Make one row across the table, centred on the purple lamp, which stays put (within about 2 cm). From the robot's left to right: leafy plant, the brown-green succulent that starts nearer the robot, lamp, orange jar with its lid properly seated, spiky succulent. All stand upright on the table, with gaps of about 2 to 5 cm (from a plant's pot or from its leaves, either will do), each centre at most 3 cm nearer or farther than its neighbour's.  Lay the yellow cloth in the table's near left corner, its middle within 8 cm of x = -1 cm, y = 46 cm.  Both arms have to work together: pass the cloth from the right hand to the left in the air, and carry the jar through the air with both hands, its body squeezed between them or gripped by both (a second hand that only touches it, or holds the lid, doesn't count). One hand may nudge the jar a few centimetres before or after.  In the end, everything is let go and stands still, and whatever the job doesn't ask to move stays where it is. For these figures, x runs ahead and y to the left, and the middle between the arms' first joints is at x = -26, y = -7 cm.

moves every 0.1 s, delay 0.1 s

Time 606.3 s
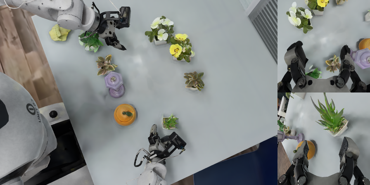C576 R523774277515552584567557453078e474700172 L490740367569572497494502400086e368695392

R507501494500494492500 L497502524500496499500
R507501495500493491500 L498501509
R507500494501489488500 L499501501
R510501492501489486500
R510501492501489486500
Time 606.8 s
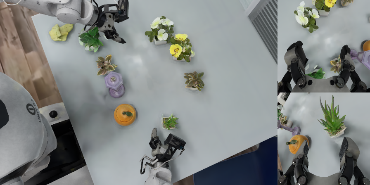C576 R525773275509547588585543468078e475701173 L489740373571571499497502400086e365693393

R508501492501489486500
R509501492501489486500
R509501492501489486500
R509501493501490487500
R507500495500494492500
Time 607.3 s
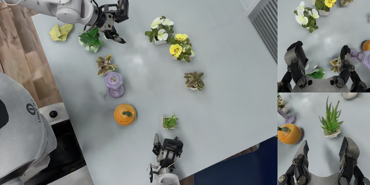C576 R528773271501543590597520489078e476702176 L489740373571571499497501400086e365693393

R507499496500495493500
R506498496501493492500
R507500495501493491500
R506500497500496494500
R505500497500496495500
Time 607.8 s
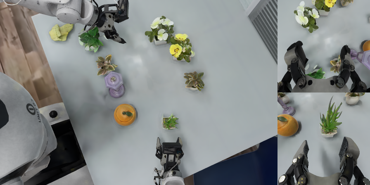C576 R530773269496542591600506501078e478703179 L489740373571571499498501400086e365693393

R505499497501494492500
R505500497500496495500
R503500498
R502500499
hold
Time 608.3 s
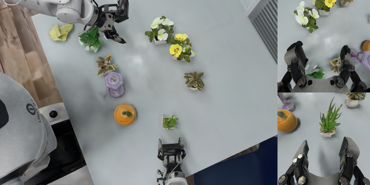C576 R531773269493542591600499508078e479704182 L489740373571571499498501400086e365693393

hold
R500509508
R500518517
R497524525
R497525526
R498521522
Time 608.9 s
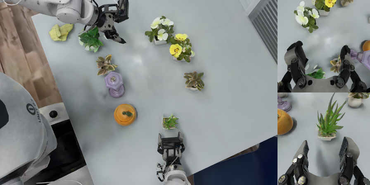C576 R531778275494542591600499508078e480707188 L489740373571571499498501400086e365693393

R498516519
R499513516
R498510515
R499508512
R500506507
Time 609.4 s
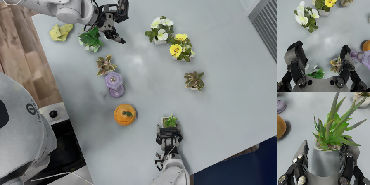C576 R530786285493542590600499508078e481713198 L489740373571571499498501400086e365693393

R500505506
R500505505
R499505506
R500505505
R499505506
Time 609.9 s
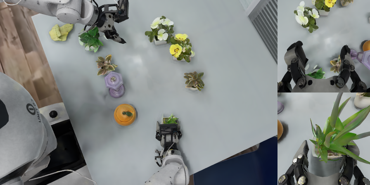C576 R530788289493542591600499508078e481714202 L489740373571571499498501400086e365693393

R499505505
R499503503500500500460
R500502500500500500460e502497502
R500502499500500500460e503496501
R501502499499500499460
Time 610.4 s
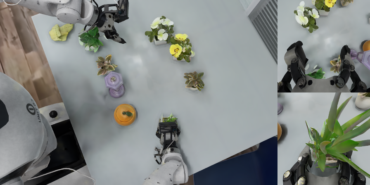C576 R530789291493541591600500508051e481715205 L489740373571571499498501400086e365693393

R501502499499500499460
R500502498499500500460
R500501498
R500501498
hold
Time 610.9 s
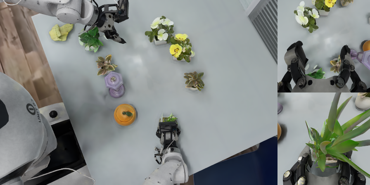C576 R530789291493542591600499508051e481714205 L489740373571571499498501400086e365693393

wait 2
R500491497
R500481495
R489479491
R477482489
R470488487502498500490
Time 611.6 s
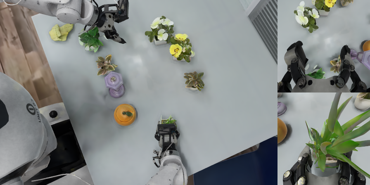C576 R527784287494543590600499507051e481710195 L489740373571571499498501400086e365693393

R468492487
R467496486
R465498485
R476497491501499501490
R476497491
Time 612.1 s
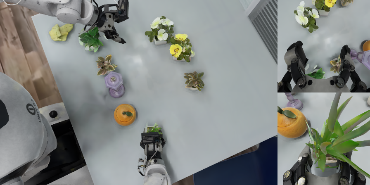C576 R511783279493543590600498509051e477705180 L489740373571571499498501400086e365693393

R473496489501499500490
R469498487
R476497491501499501490
R483502494
R488506496e493506495
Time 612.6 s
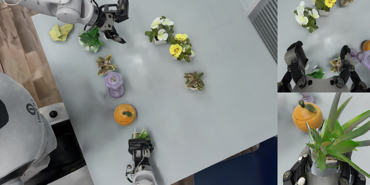C576 R499783273491543590599499511051e473703172 L489740373571571499498501400086e365693393

R489507497e494507497
R492504498501499500490
R494502499
R498503501
R499505501
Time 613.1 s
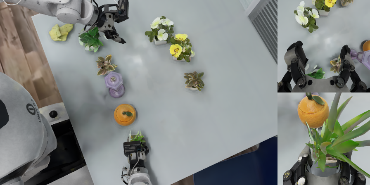C576 R495787271490543590599498512051e471705171 L489740373571571499498501400086e365693393

R500505503
R500505503
R500503503
R499502502
R499502501
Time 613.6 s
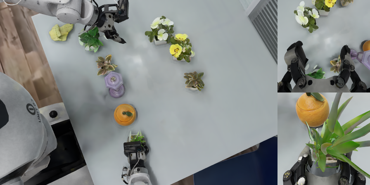C576 R495789271490542590599498512051e471706172 L489740373571571499498501400086e365693393

R499502501
R499502501
R499502501
R499502501
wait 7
R499502500500500500522
R499502500500500500522
R499501500500500500518
R501497502
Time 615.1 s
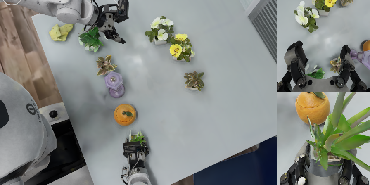C576 R495790271490543590599498512069e471706171 L489740373571571499498501400086e365693393

R502490490
R503484477
R508475462
R509469455
R515459464
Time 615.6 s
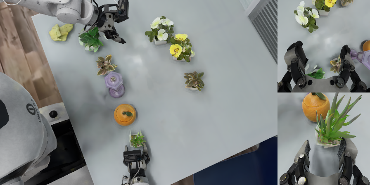C576 R495783260489542590599499513071e468700165 L489740373571571499498501400086e365693393

R518450477
R518452488
R516461491
R509478496
R505491499
